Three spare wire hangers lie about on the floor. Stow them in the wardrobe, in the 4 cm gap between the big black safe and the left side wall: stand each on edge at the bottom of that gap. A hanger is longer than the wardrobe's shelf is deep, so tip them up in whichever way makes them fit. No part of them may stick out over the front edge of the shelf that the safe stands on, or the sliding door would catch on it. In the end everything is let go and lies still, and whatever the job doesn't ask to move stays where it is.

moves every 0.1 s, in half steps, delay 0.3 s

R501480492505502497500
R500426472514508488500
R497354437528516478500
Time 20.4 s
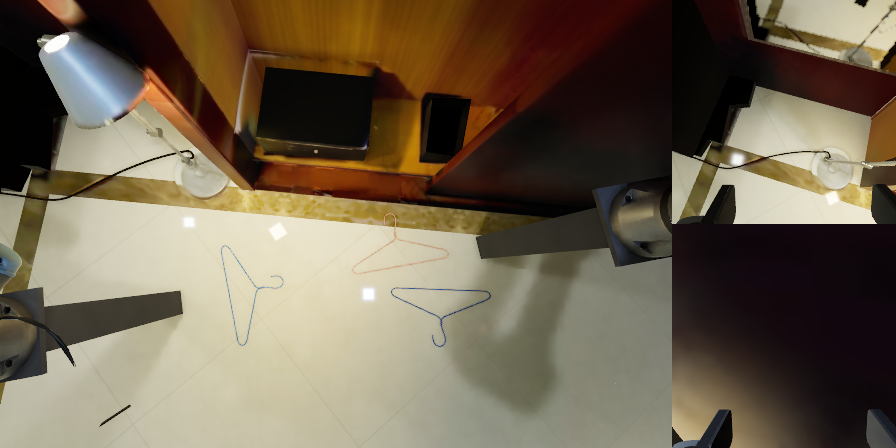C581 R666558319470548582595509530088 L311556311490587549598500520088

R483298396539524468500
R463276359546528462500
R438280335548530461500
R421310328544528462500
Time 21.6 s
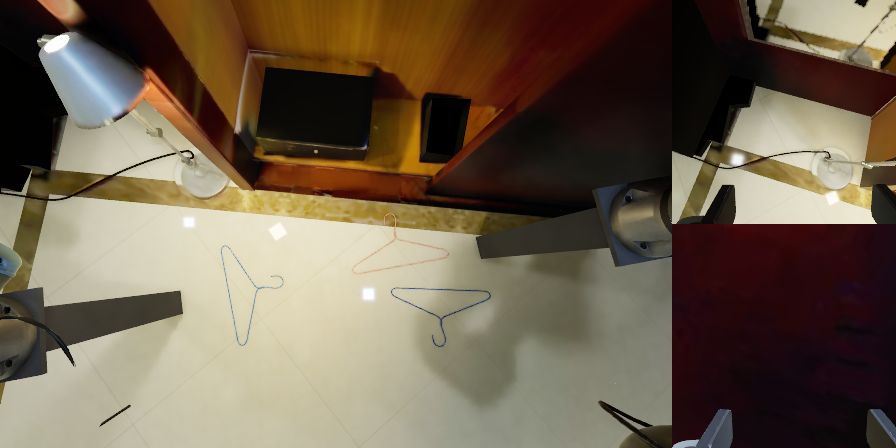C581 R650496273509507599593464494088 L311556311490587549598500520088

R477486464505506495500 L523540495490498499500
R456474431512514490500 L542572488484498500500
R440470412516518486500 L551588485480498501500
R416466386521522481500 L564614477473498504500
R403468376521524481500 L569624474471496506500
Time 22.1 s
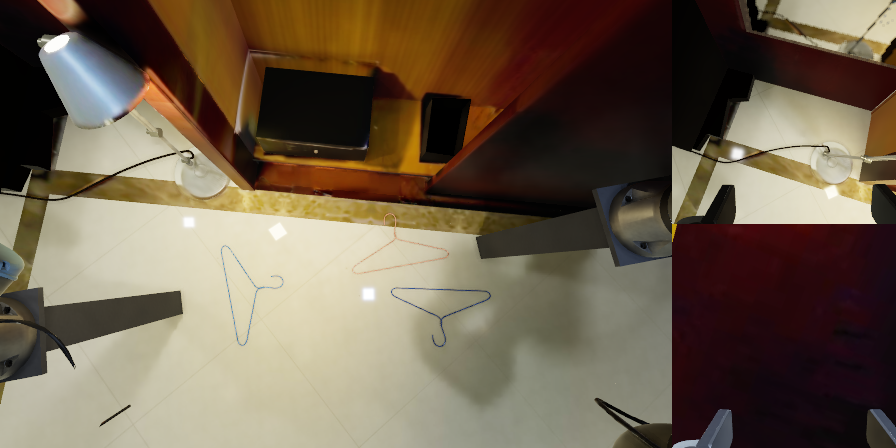C581 R647494269512505599592462491088 L314560310491589546598500520088

R388476370523526479500 L574634469471494508500
R384482373523524479500 L574634467474494508500
R375494378524524477500 L574634465474496508500
R373500380524524477500 L574634463477496507500
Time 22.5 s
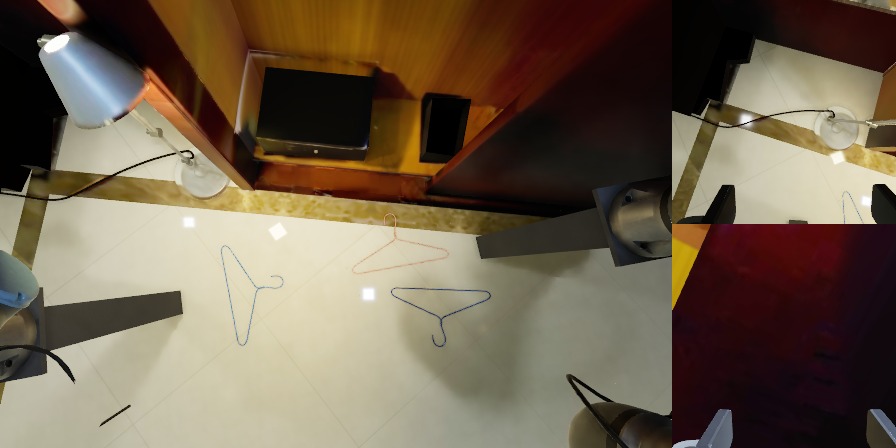C581 R632488249526490596585454473088 L326581306487595530597506522088

R367512387524524477500 L573632460476496509500
R365518391524522477500 L573632456478496509500
R362528398522520477500 L572630452478496509500
R359534402522520477500 L573630448480496509500
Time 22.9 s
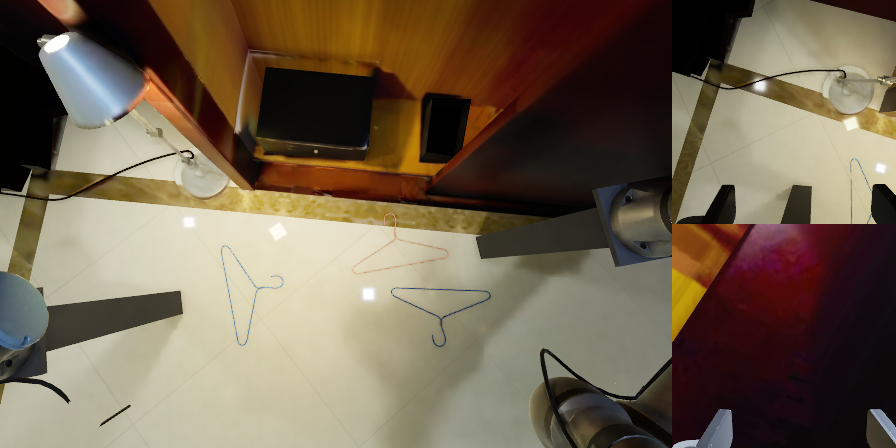C581 R609487226537471588572449453088 L339606299482597514596514523088

R358544410522518477500 L573626444482496509500
R355550413524518477500 L576624441484496510500
R356560420524518477500 L574622436484496510500
R356564424524518477500 L575622434484498510500
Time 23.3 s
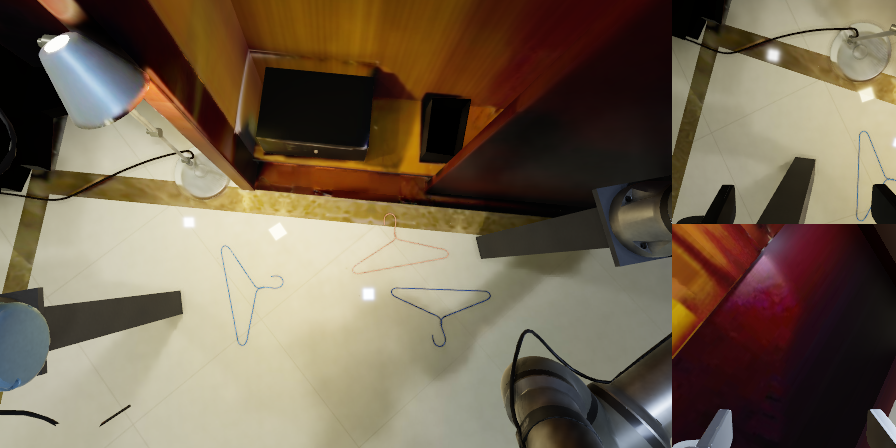C581 R583492208543453578557448437088 L353630290476597501595523523088

R357572430522516477500 L573620430486498510500
R356576434522514477500 L574616428491498509500
R357586440522514477500 L572616424493498509500
R359590442522514475500 L572616422493500507500
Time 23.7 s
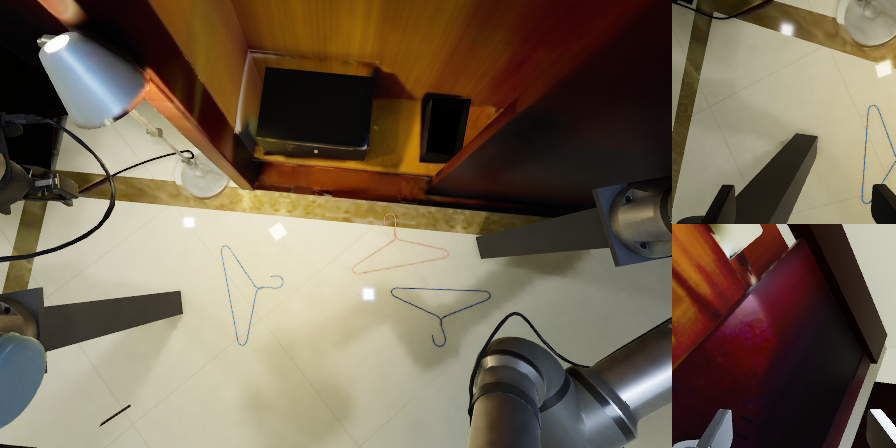C581 R557503193542436564542451424088 L366653279470595491592531522088

R362598447522514475500 L571616418495500505500
R366602451520512475500 L569614417
R369608456520512475500 L565614415500502502500
R371612458520510475500 L564614413
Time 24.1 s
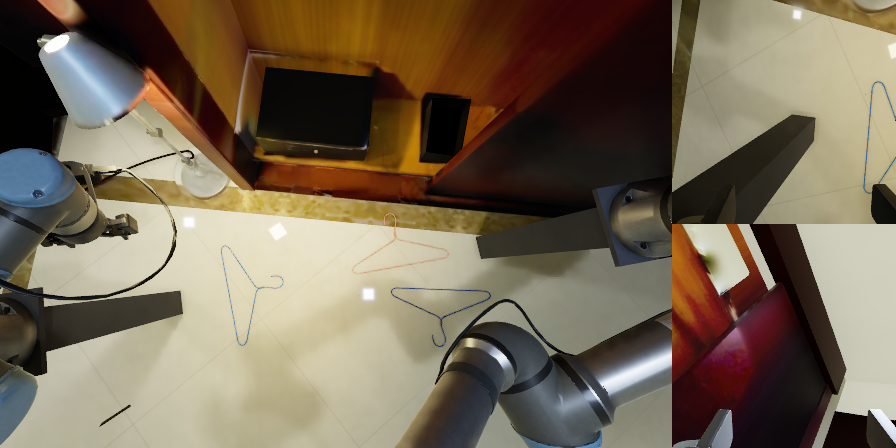C581 R531518182537422551527457414088 L380674265465593486590537521088

R376620463522510475500 L558614408502502500500
R380624466520508475500 L555612405504500499500
R385630469520508473500 L549612402505500495500
R387632469520508473500 L545612400505500493500
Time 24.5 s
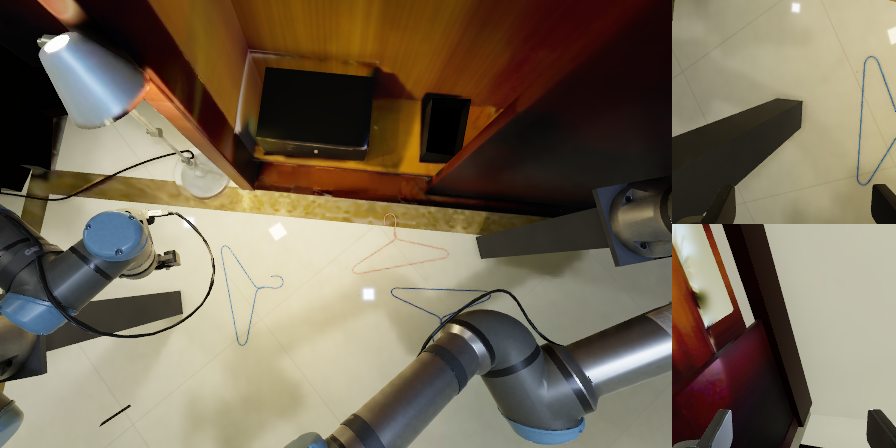C581 R506538173526411537514465407088 L392695249464592486590538520088

R393640472520506473500 L540614397506502489500
R397642472518506472500 L538614396508502487500
R407650474519504470500 L534616396509502483500
R413652475519504470500 L532614398511500481500
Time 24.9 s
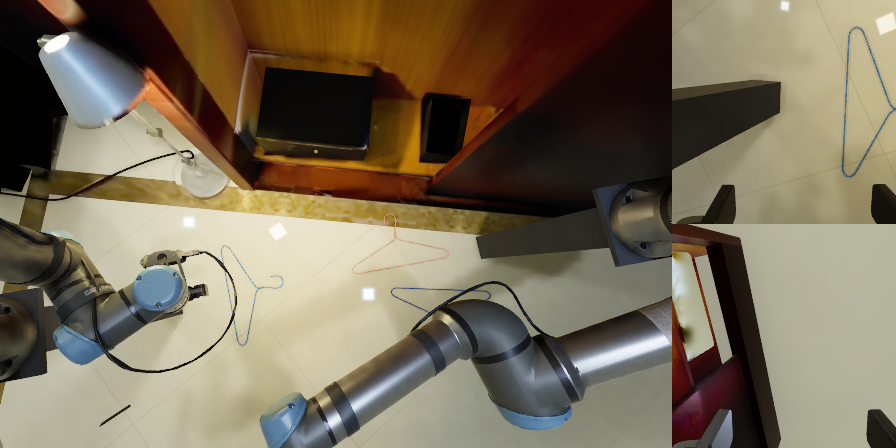C581 R485562168512404524505476403088 L401716231468594489592534521088

R421656474519502470500 L523614398510502477500
R423658472519502470500 L518614397510502473500
R435658472517502470500 L504600406506502473500
R442662471517500468500 L495584412506500475500
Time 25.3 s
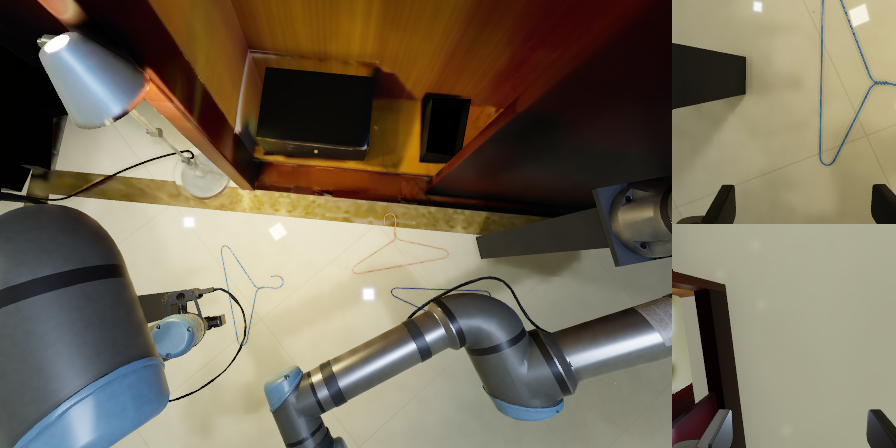C581 R470585163497401514499486401088 L407734215476597494595524522088

R450658472517500468500 L489560436503500480500
R454658471517498466500 L487546450500500484500
R458662473517498466500 L494522475499500492500
R463662476518496464500 L498510488
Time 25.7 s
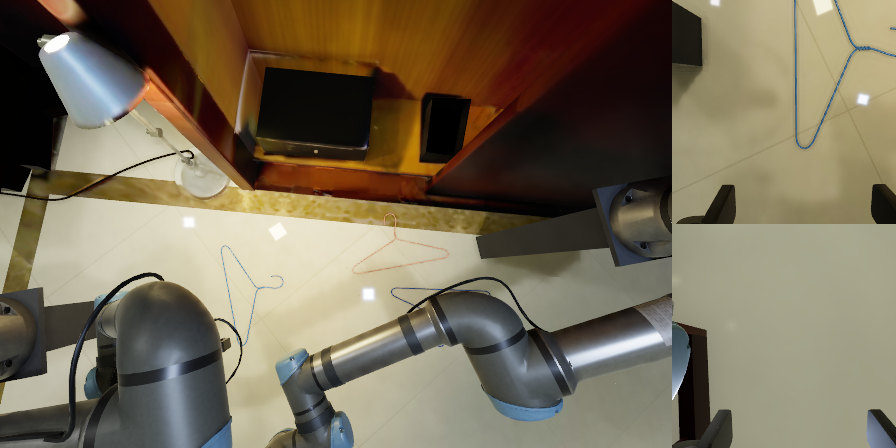C581 R456620158474403501497500400088 L408754196495600500597505522088

R471678479518496462500 L502500500
R476678482518496462500
R486680488518496460500
R493680491518496458500
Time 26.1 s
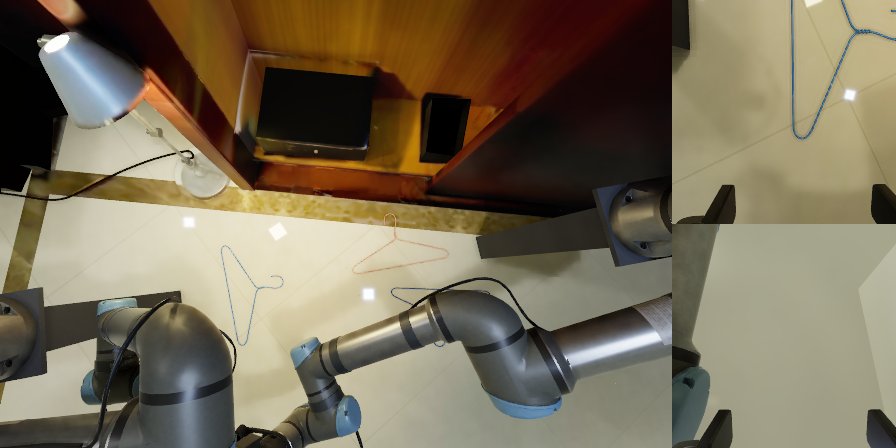C581 R449646153455411491499510401088 L407758191500600500598500522088

R503678496516496458500
R506666499516496458500
R516672502517496456500
R525674506517496456500
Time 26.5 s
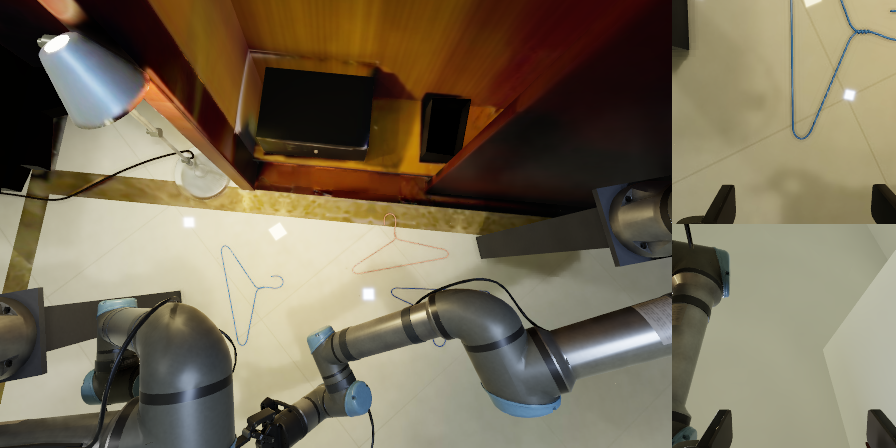C581 R446684151432430479507523403088 L407758191500600500598500522088

R533662511514496458500
R540660514514496458500
R544642517514498460500
R540614516511500467500
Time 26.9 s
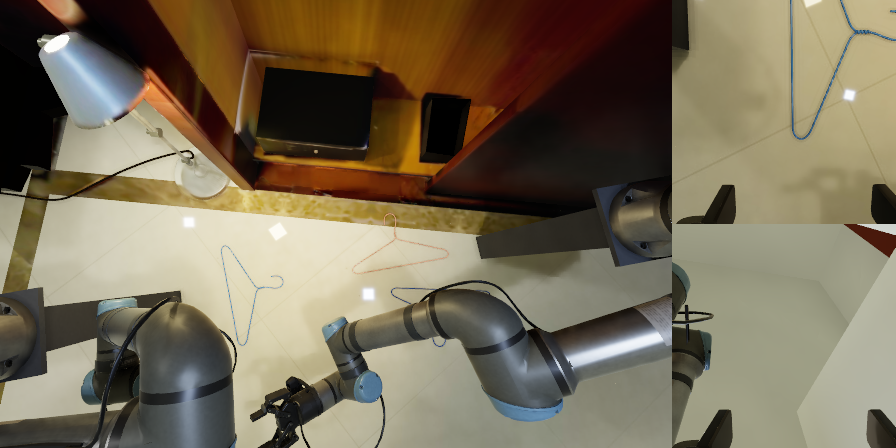C581 R450716152416454471517529406088 L407758191500600500598500522088

R530576513508500477500
R525556510505500483500
R513528506503498490500
R504506501
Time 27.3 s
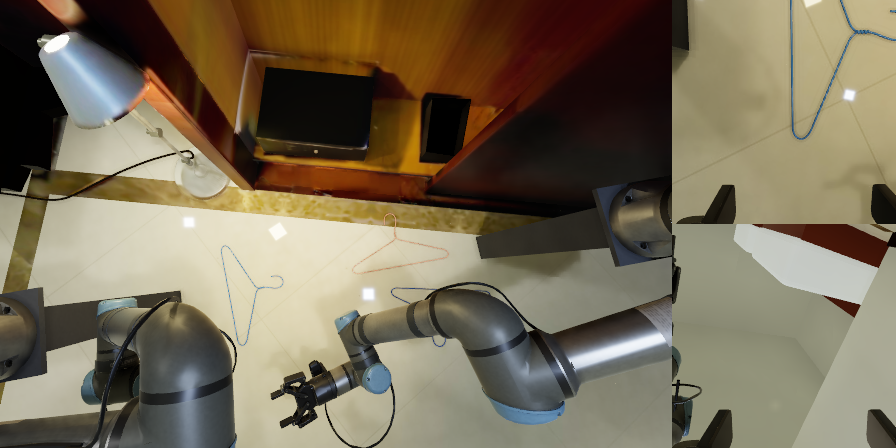C581 R457741155408478467525532409088 L407758191500600500598500522088

R496494497
R498494500
R498494498
R498496500
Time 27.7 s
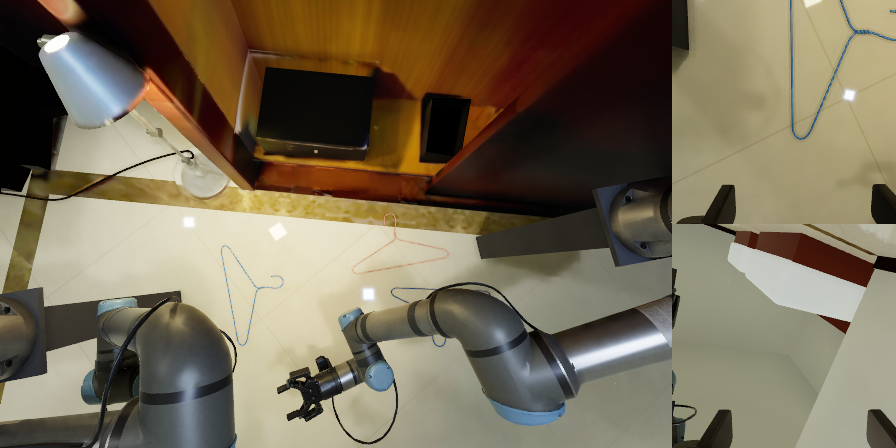C581 R460747156407484466528532410088 L407758191500600500598500522088

R498496498
hold
hold
hold
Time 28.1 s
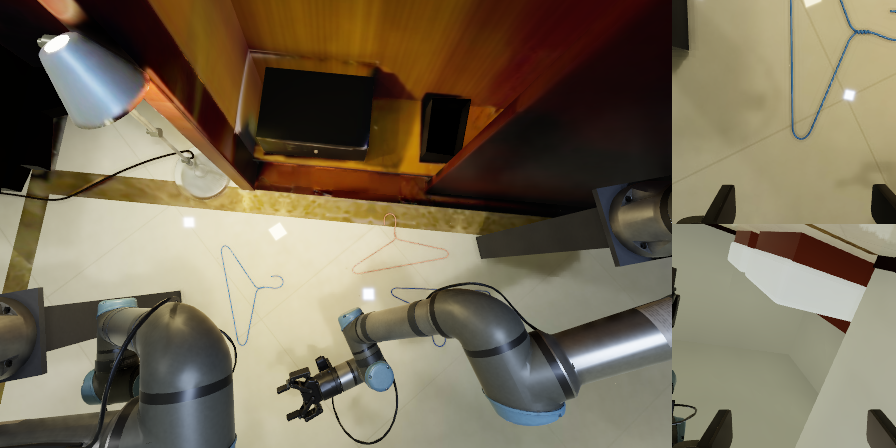C581 R460746156407484466528532410088 L407758191500600500598500522088

R512508498505500495500
R525518496512500490500
R551530496521498479500
R569536496529496472500
R599538501536492463500
R615538505540490462500
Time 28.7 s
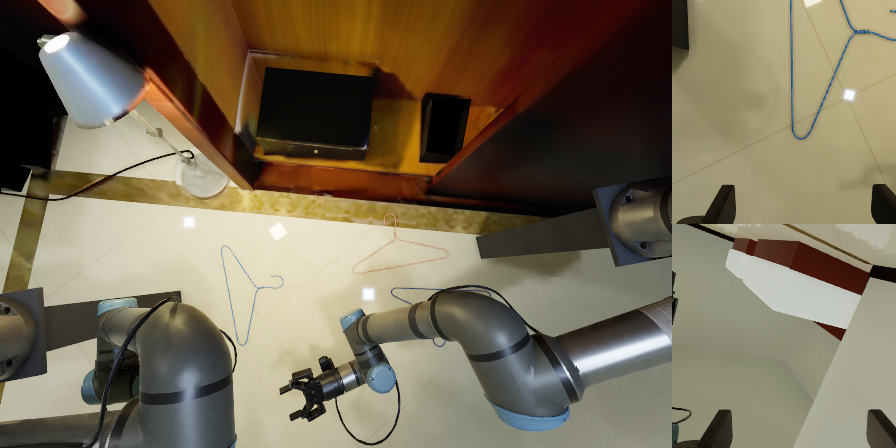C581 R462748156407487465529534410088 L407758191500600500598500522088

R632534512543488458500
R635532516545488458500
R642522522545488458500
R646520526545486458500
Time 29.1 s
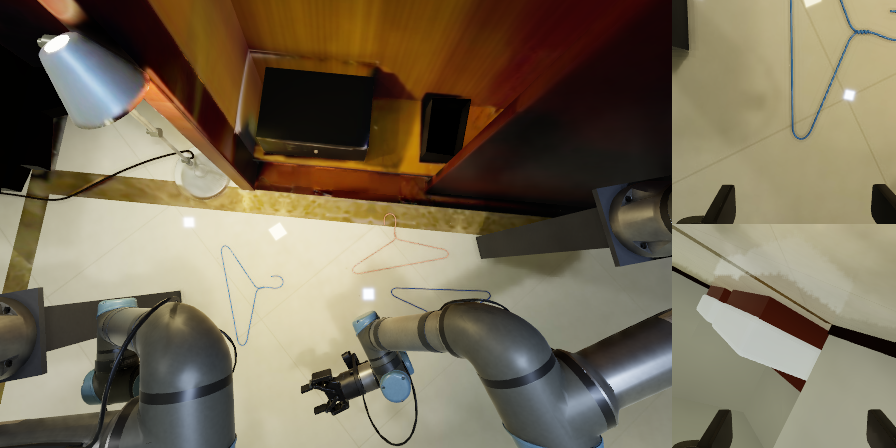C581 R481756156410519462543546422088 L407758191500600500598500522088

R653516533542486460500
R652512535540484462500
R656510538540484464500
R654506539538482463500
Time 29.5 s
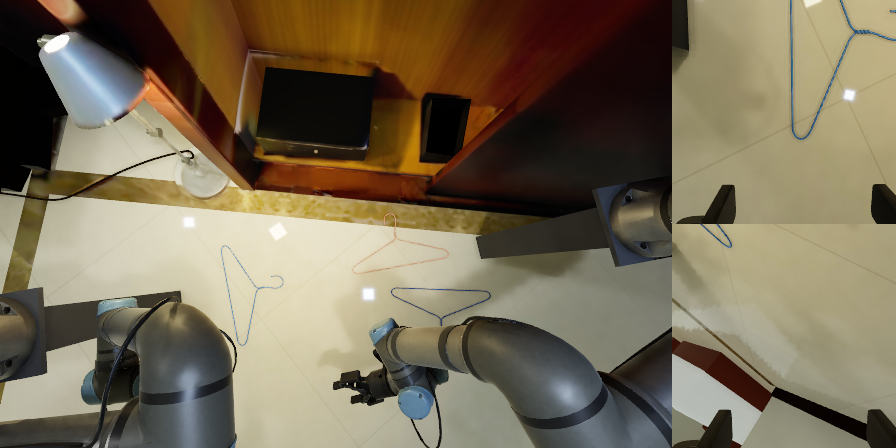C581 R507760160423553465562552441088 L407758191500600500598500522088

R655504544538482463500
R653502545538482463500
R653500547536482465500
R652498549536480465500
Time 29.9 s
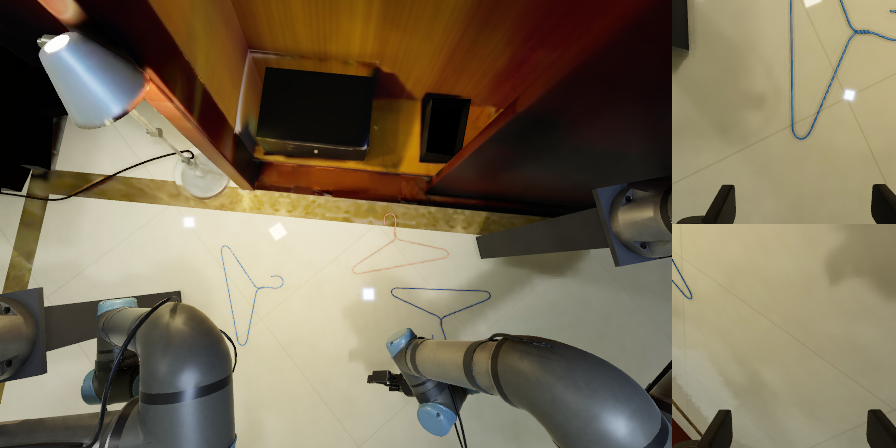C581 R536762167442577474579547461088 L407758191500600500598500522088

R652494551534480465500
R652492551534480465500
R649490555532480464500
R649488555530478464500
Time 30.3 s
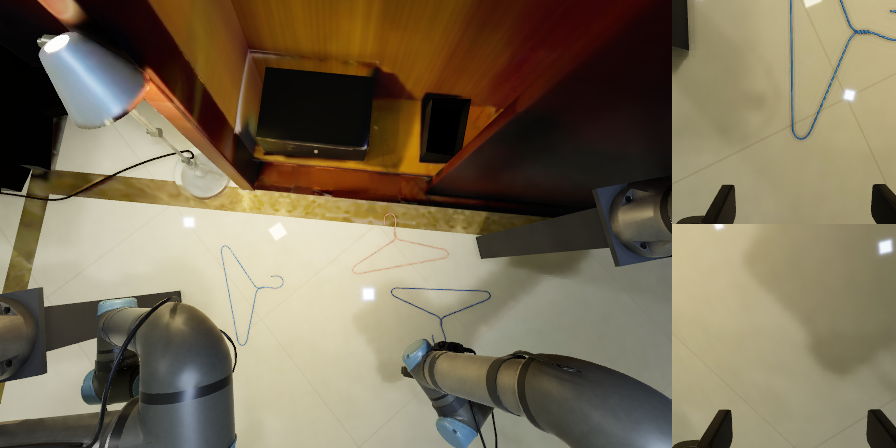C581 R564762176464592488592534482088 L407758191500600500598500522088

R632488550525480467500
R617490544523482471500
R586492535517488478500
R568494531515490484500
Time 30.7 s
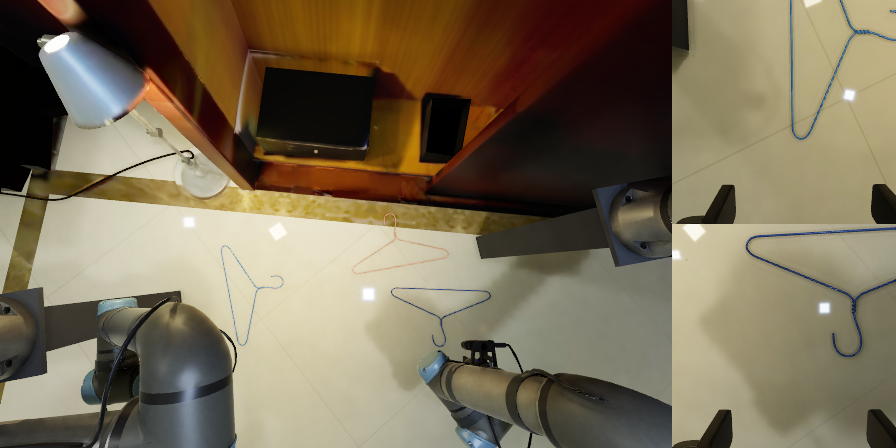C581 R588760185484599503599517497088 L407758191500600500598500522088

R536498518507496493500
R519502509
R505502505
R503502505
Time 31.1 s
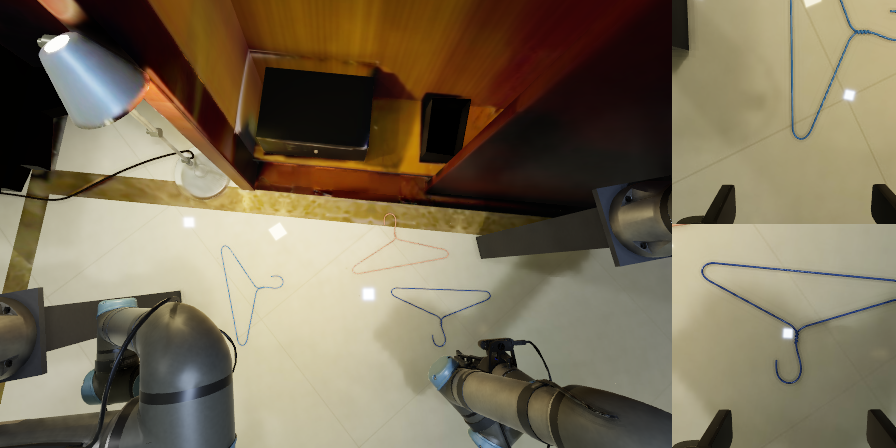C581 R606758191498599514600501508088 L407758191500600500598500522088

R503502505
hold
hold
R502522502500500498460 L500522500500500500460
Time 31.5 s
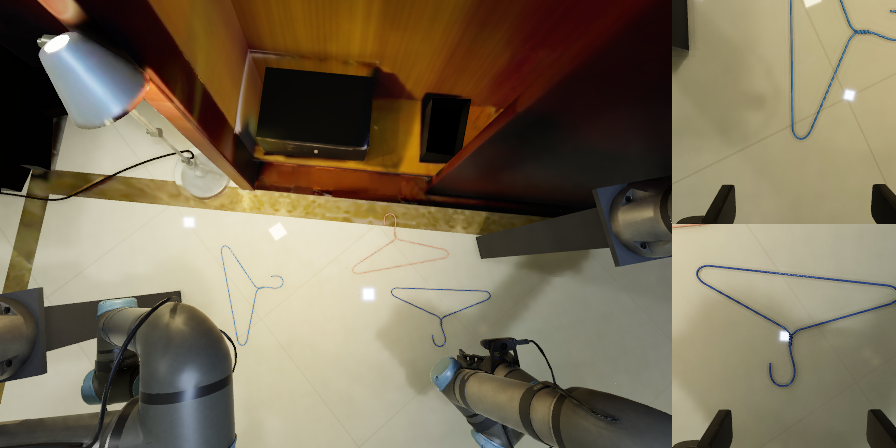C581 R607757192498599515600500508088 L407758191500600500598500522088

R500542502500500498460 L500542500500500500460
R498576500500500500460 L500574500500500500460
R498592500500500500460 L500590502500502500460
R500618500500500500471 L500618502500502500472
R500632500500500500481 L500632502500502500479
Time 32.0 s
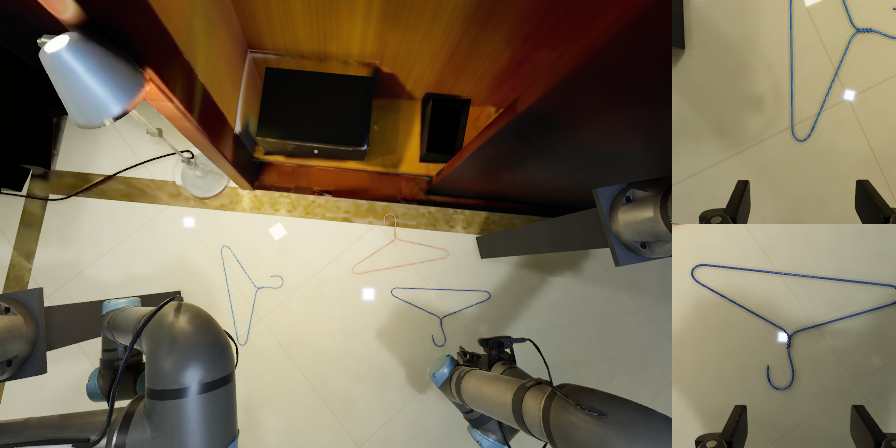C581 R607763192499599515600500508063 L407763191500600500598500522063

R498642502 L498640502500500502494
R498640502 L498638502
R500622502 L498622502
R502606502 L500606502
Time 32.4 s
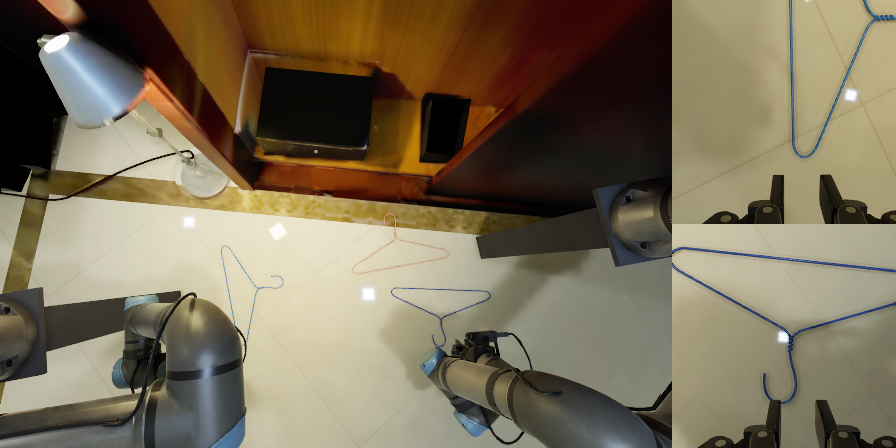C581 R607784192499599515600500508026 L408785191500600500598500521027

R500578502 L500578502
R500562502 L500560500
R500530502 L498530500
R500512502 L500512500
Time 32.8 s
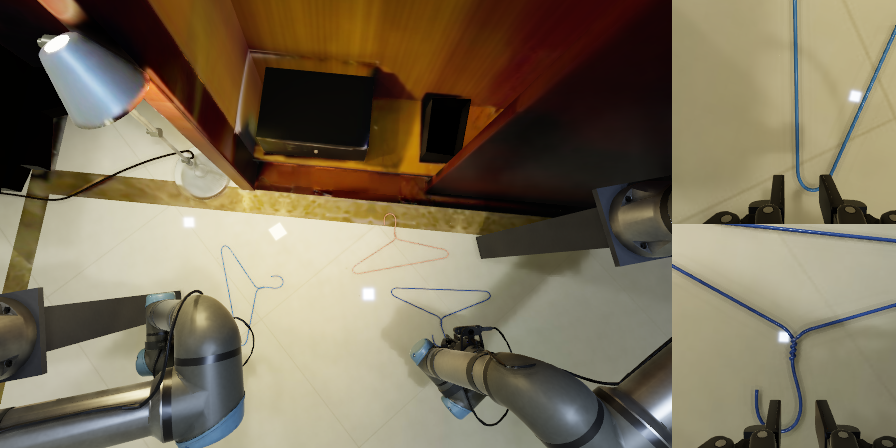C581 R606804192499599515600500508026 L407805192500600500598500521026

hold
hold
hold
hold
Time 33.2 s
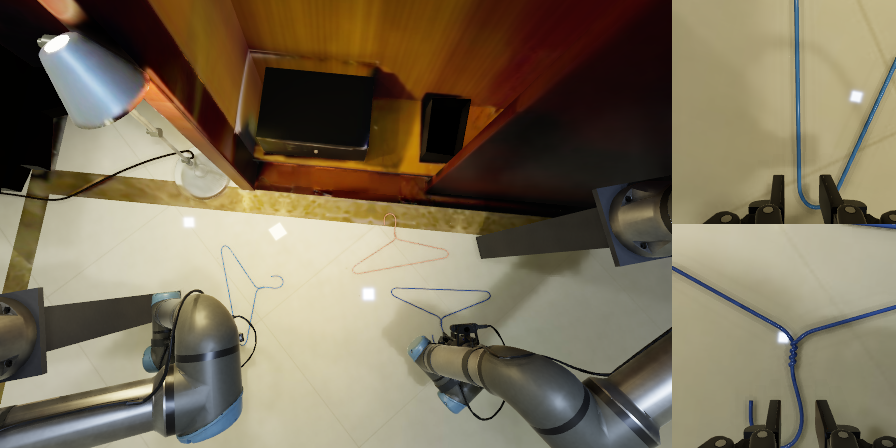C581 R606812193499599515600500508026 L408812192500600500598500521026

R498518498500502500486 L500520498500502500486
R499538496500502500486 L501540496500502500486
R500552498500502500487 L501552494500502498486
R502550500 L499550494
R502538500 L499538496
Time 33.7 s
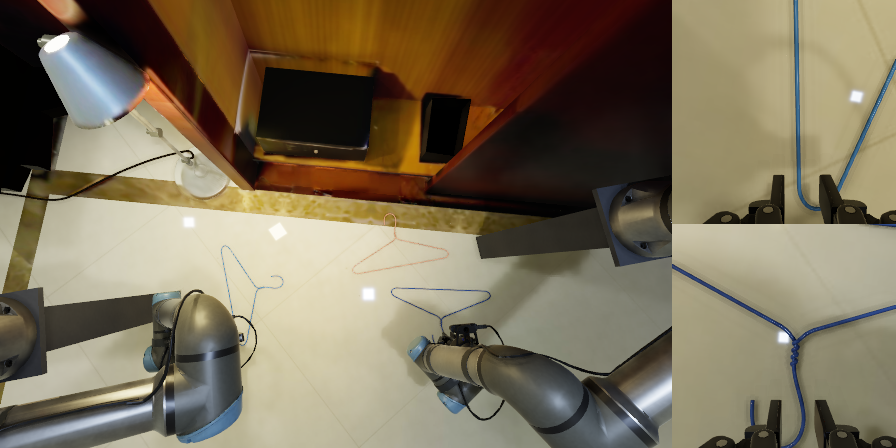C581 R606813192499599515600500508019 L408814192500600500598500521020

R502528500 L498526498
R504516503 L500514498
R504512501 L500510498
R504506501 L498506498
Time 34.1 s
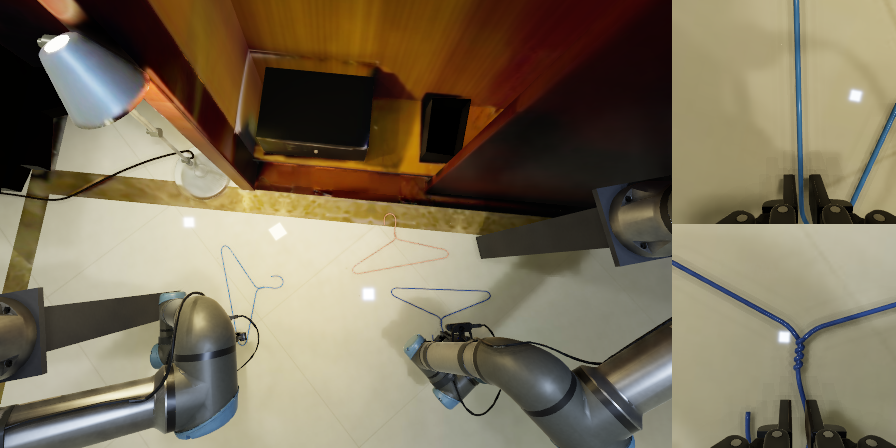C581 R606821192499599515600500507012 L408822191500600500598500520012

R502506500 L498504500
R502504502
R502504502 L500502500
L498502500
